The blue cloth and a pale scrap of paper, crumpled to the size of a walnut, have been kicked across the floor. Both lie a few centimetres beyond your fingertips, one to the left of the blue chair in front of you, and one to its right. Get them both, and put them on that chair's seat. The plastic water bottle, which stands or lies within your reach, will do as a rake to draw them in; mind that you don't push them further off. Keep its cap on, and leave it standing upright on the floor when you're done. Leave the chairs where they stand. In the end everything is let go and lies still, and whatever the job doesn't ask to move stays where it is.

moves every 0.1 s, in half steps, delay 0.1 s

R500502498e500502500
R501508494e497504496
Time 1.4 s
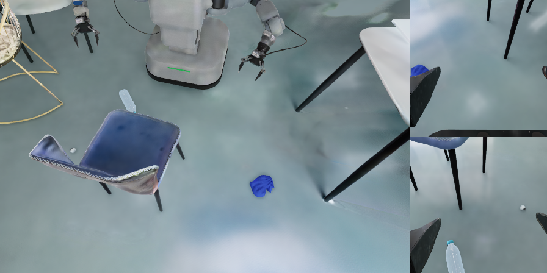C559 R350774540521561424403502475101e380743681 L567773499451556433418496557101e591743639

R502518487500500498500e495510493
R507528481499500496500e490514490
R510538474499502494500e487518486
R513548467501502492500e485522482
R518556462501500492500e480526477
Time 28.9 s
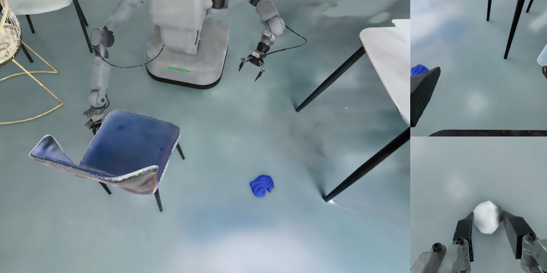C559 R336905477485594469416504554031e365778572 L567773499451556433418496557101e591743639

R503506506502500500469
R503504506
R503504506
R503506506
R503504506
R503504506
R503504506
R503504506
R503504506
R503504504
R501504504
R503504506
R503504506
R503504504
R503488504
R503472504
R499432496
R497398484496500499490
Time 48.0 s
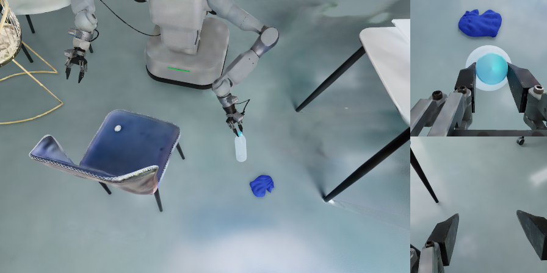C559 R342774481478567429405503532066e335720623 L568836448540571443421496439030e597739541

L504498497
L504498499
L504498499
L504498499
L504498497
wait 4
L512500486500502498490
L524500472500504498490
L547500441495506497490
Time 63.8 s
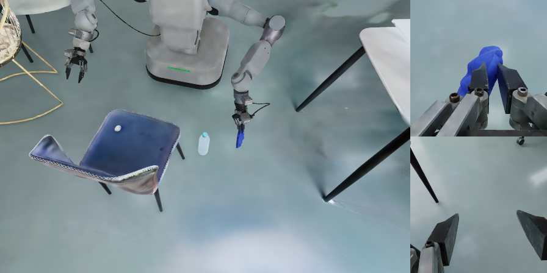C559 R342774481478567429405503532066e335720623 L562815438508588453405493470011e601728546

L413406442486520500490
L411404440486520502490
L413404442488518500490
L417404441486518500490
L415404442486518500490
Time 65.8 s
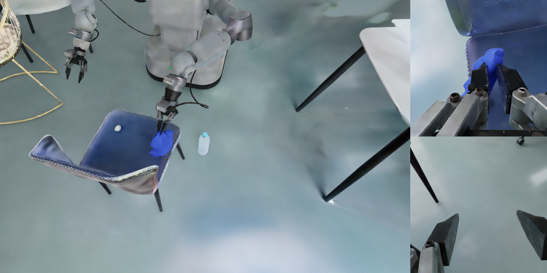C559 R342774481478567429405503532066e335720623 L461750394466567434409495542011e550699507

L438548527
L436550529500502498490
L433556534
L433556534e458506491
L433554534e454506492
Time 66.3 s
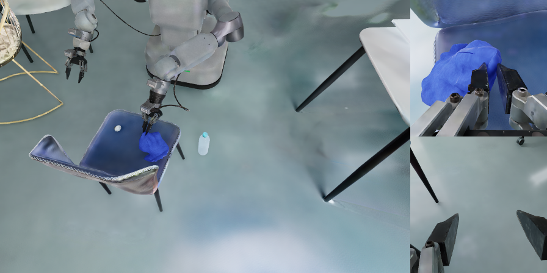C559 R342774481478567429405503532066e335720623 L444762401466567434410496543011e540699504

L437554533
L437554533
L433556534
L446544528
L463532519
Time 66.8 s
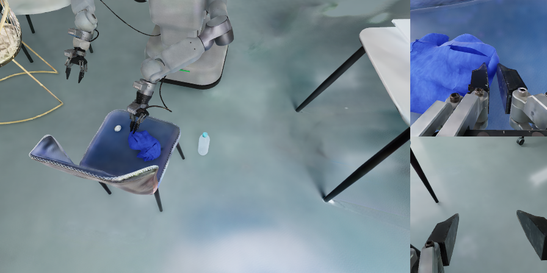C559 R342774481478567429405503532066e335720623 L427774409466567435410496543011e529702502

L487514504
L494506501
hold
hold
L500502500500500500535
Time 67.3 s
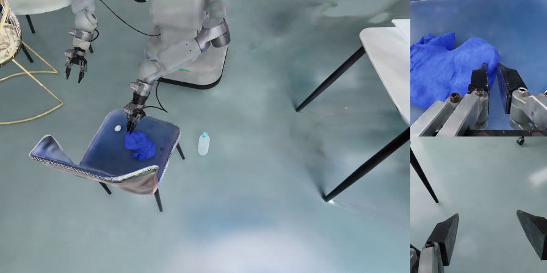C559 R342774481478567429405503532066e335720623 L424777410466567435410496543011e526704501

L500502500500500500535
L500500500500500500529
L500500500500500500511
hold
hold
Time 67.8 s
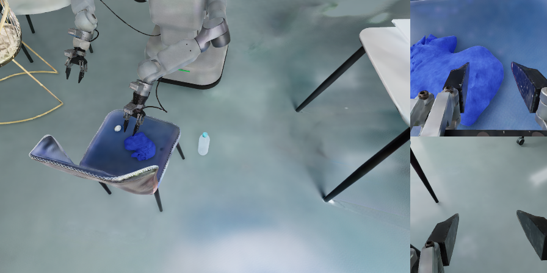C559 R342774481478567429405503532066e335720623 L424777410466567435410496543045e526704501

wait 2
L503490506
L506480513
L521456527
L531438537496500501500
L556438551489502506518
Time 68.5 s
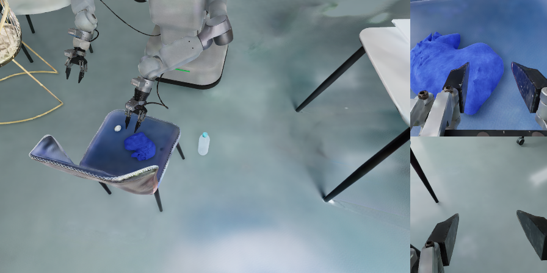C559 R342774481478567429405503532066e335720623 L428772414466567434410496542045e531701503

L574452564485504509518e622490524
L584476563485502507526e620506528
L565484560485504507517
L543492547490504504515
L534496531494502503508
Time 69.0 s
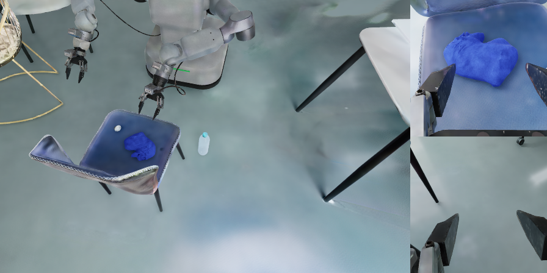C559 R342774481478567429405503532066e335720623 L445762425462556426410496543075e555699508

L513496516
L507500507
hold
hold
hold
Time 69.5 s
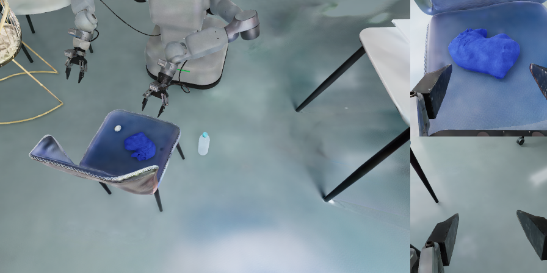C559 R342774481478567429405503532066e335720623 L448762428461554425410496544081e560699510

hold
hold
hold
hold
hold
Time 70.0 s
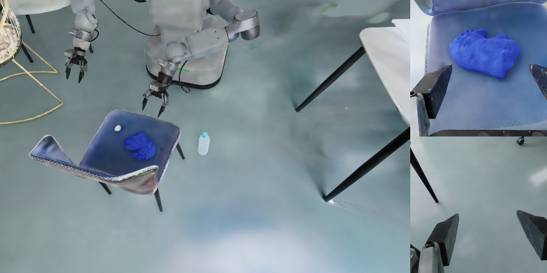C559 R342774481478567429405503532066e335720623 L449762428461554425410496544081e560699510

hold
hold
hold
hold
hold
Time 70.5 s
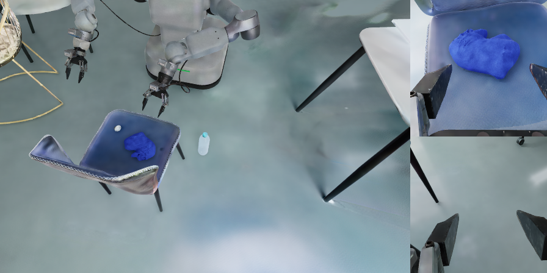C559 R342774481478567429405503532066e335720623 L449762428461554425410496544081e560699510

done
